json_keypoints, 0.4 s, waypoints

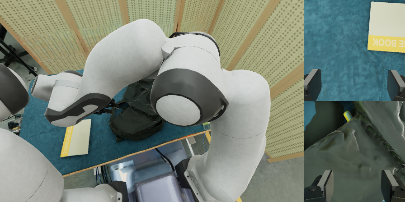R 374 113 176, 0 -57 -82, 0 -82 57, 45. L 495 506 289, -2 -43 -90, -100 6 0, 62. Camera 0 8 808, 50 -14 -86, -27 -96 0
{"right": {"points": [374.2, 182.1, 273.8, 374.4, 139.9, 156.9, 374.5, 86.7, 194.1]}, "left": {"points": [498.0, 557.3, 396.8, 454.4, 508.2, 288.3, 536.2, 503.1, 288.7]}}

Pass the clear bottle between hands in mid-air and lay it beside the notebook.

{"right": {"points": [403.5, 12.2, 302.1, 402.7, -7.4, 179.3, 400.5, -66.4, 205.9]}, "left": {"points": [497.8, 557.3, 396.9, 454.4, 508.3, 288.3, 536.1, 503.1, 288.9]}}
